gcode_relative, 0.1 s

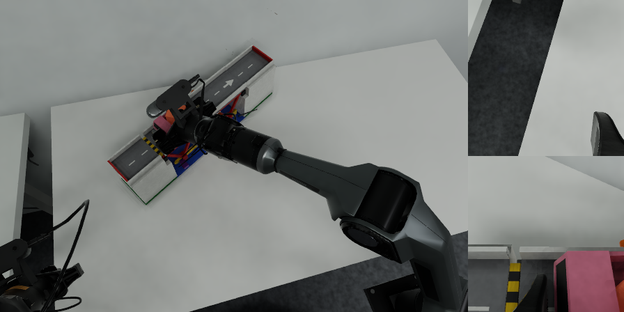R 486 91 144, 66 41 -63, 52 -85 0, 84. L 224 362 128, 40 11 -91, 27 -96 0, 22. Camera 98 54 740, 41 -11 -90, -26 -97 0

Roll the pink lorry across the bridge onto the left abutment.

T1 G91 G1 X-4.7 Y7.2 Z0.0 A0.0 B0.0 C0.0 S83.2
T2 G91 G1 X0.0 Y0.0 Z0.0 A0.0 B0.0 C0.0 S22.0
